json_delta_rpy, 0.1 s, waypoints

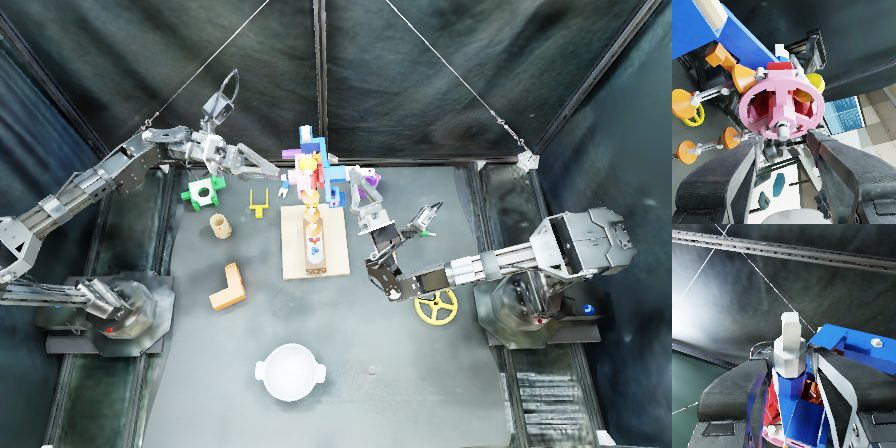R 157 -57 385, 88 32 36, 37 2 -93, 24. L 160 88 392, -19 -98 -9, -38 -1 93, 33. Camera -251 -6 1043, 43 -2 -90, -2 -100 2

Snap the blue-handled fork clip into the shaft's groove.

{"right": {"position": {"x": 0.1, "y": -0.2, "z": 0.0}, "rotation": {"roll": 0.2, "pitch": 0.2, "yaw": 0.0}, "grip": 0.30}, "left": {"position": {"x": 1.6, "y": 9.8, "z": -1.5}, "rotation": {"roll": 0.8, "pitch": 0.6, "yaw": 0.9}, "grip": 0.54}}
